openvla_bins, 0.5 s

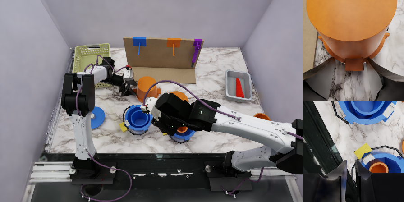R 45 109 701, -51 22 83, 40 -80 45, 15. L -93 -70 958, 91 20 37, 0 89 -46, 57. Camera 852, 0 -49 -87

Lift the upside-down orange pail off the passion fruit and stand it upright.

128 128 128 128 128 128 40 128 128 128 127 128 128 161
